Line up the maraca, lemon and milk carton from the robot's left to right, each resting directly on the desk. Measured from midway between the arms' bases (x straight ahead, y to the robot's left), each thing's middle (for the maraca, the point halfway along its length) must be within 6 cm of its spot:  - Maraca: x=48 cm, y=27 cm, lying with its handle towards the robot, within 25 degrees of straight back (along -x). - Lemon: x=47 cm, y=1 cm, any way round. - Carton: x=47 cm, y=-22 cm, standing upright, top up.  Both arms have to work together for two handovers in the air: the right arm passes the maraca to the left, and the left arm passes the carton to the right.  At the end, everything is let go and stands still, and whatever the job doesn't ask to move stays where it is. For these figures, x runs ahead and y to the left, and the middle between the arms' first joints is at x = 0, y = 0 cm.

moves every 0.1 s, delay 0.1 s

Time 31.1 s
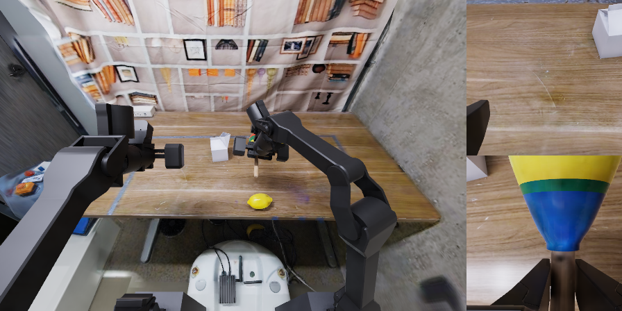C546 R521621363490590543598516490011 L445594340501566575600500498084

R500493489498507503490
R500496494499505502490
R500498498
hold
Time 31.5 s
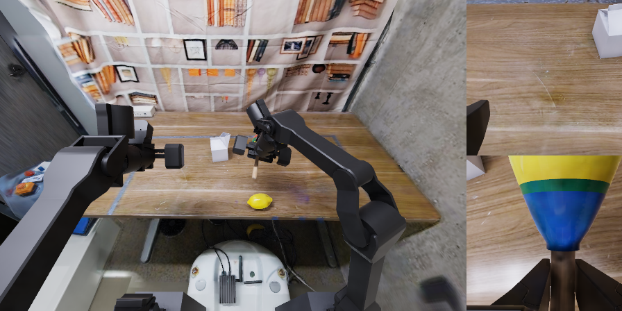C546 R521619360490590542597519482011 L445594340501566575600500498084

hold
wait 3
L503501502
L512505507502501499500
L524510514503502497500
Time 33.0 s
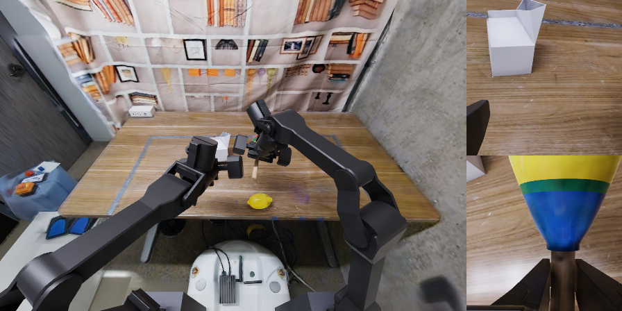C546 R521619360490590542596519482011 L491610346523549584597480485084

L555518475504505487500
L544516475503504489500
L532511479502504491500
L518507487501502495500
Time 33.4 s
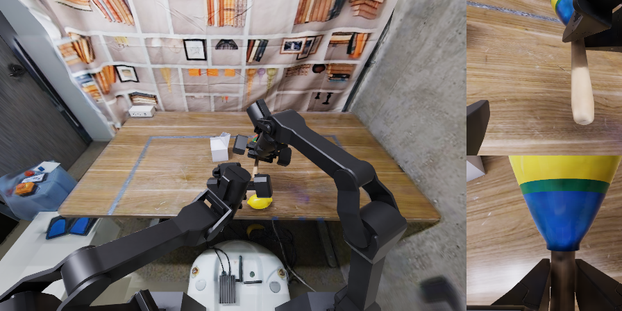C546 R521619360490590542596519482011 L513617335537539584590464477084

L507503495
hold
hold
hold
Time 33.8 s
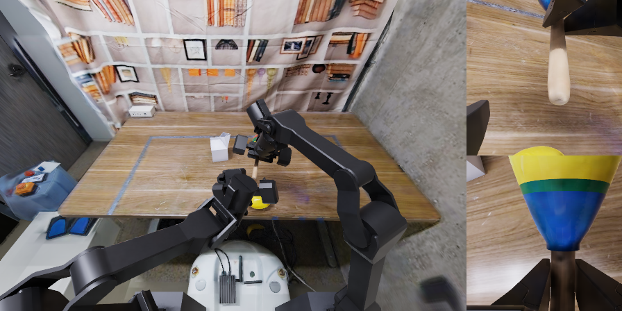C546 R521619360490590542596519482011 L515617334538538584590463476084

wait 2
L501501503500501500461
L502502507500501500461
L504504509501501500475
L504504509
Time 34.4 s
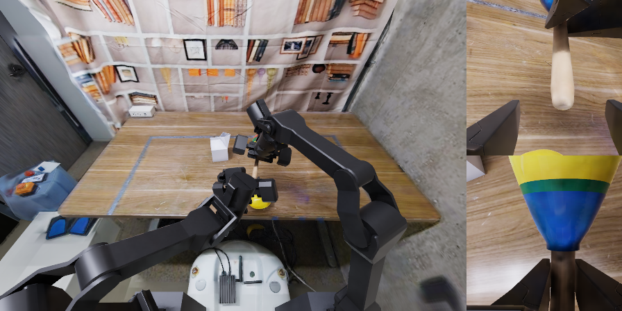C546 R521619360490590542596519482011 L515618336538538584590463476042

L504503509501500500509
L503503508
L503503507
L503502506
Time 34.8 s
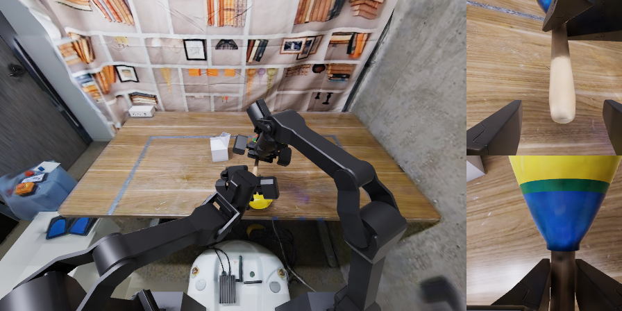C546 R521619360490590542596519482011 L517620339538537584590463476046

L502502504
L502502504
L502502504
L502502504
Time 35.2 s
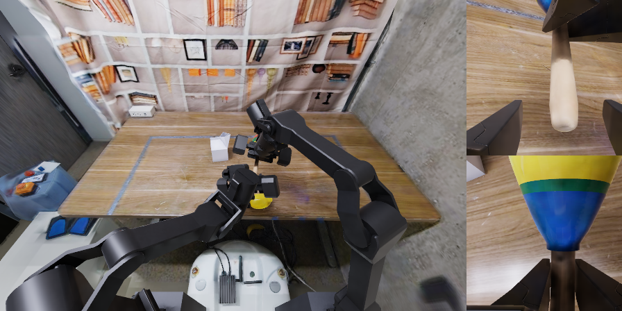C546 R521619360490590542596519482011 L518621341539538584590463476046

L502501504501501499500
L502502504
L502502504
L502502504
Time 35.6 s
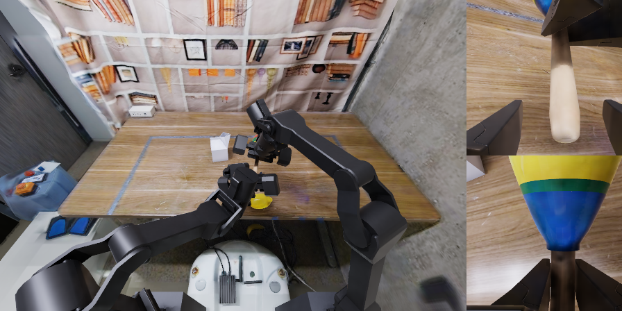C546 R521619360490590542596519482011 L519621343540537584589462475046

L501502504
L502501503
L502502504
L501501503
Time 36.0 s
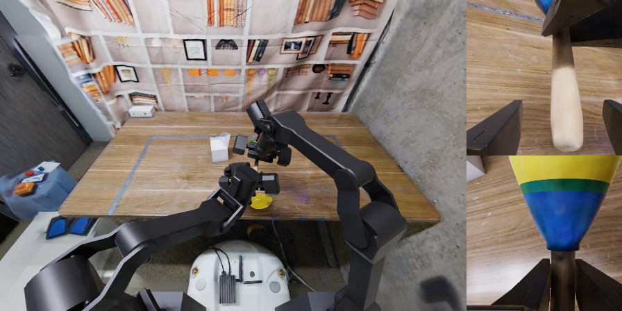C546 R521619360490590542596519482011 L519622344539537584589462475046

L501500503
L502501503
L502501503
L501500502501500500460
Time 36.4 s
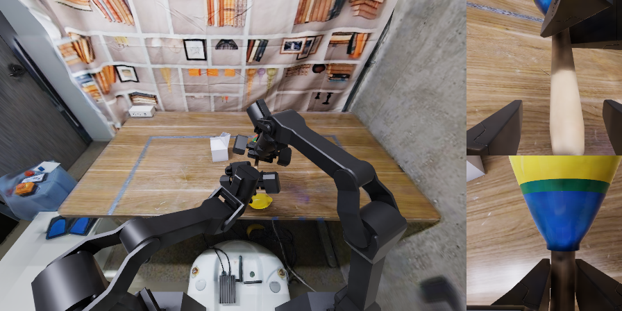C546 R521619360490590542596519482011 L520622345540537584589462475046

L500501500500500501460
L501500499500500500469
L500500500500500500487
L501501499500500500487
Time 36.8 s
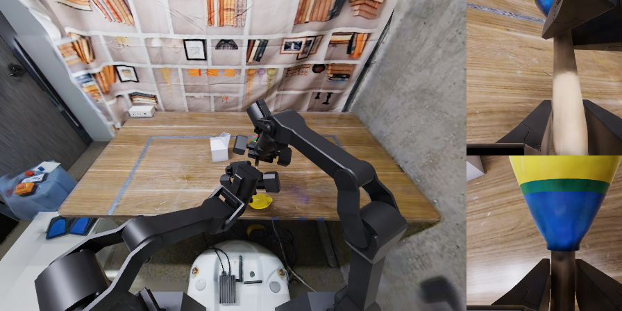C546 R522619360490590542596519482011 L520623346539537584589463475013

L500501499500500500487
hold
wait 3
R500500499500500500535
R500501500500500500535
